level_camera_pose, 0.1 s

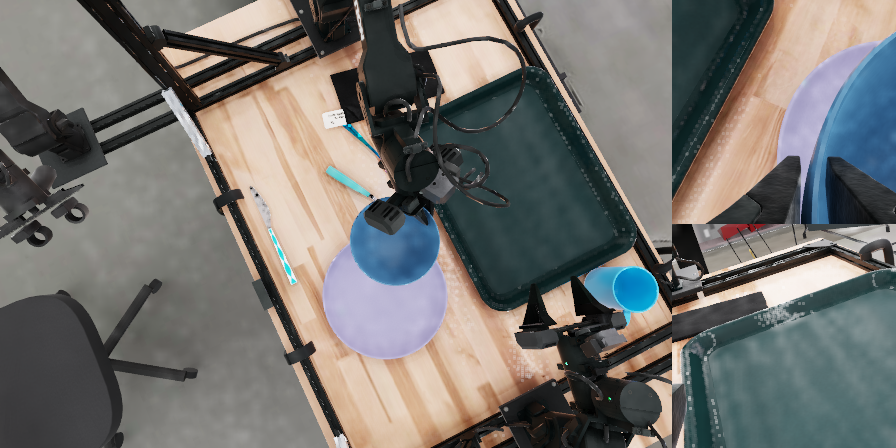R 379 677 -34, -19 15 97, 96 24 15, 80. L 152 652 83, 42 69 -59, -69 -17 -70, 8. Camera 832, 0 99 11, 100 0 0
R595669241481515597596524515080 L538663271542569441431483430008

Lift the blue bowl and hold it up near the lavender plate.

R594669242481516597596524515080 L538663271542569441431483430000
